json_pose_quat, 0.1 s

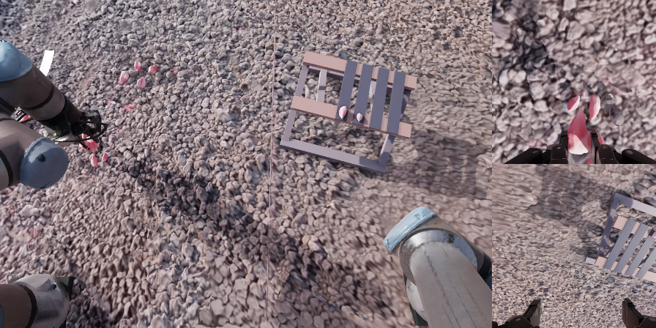R 380 -539 418, 47 2 -88, -2 100 1, 87. L 400 387 68, 0 0 -100, -45 89 0, 25. Camera 66 -5 764, 34 -2 -94, -3 -100 1
{"right": {"position": [0.380, -0.539, 0.418], "rotation": [0.244, -0.006, 0.970, 0.009], "gripper": 0.087}, "left": {"position": [0.400, 0.387, 0.068], "rotation": [0.000, 0.230, -0.973, 0.000], "gripper": 0.025}}

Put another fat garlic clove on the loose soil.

{"right": {"gripper": 0.088}, "left": {"position": [0.401, 0.387, 0.069], "rotation": [0.000, 0.228, -0.974, 0.000], "gripper": 0.000}}
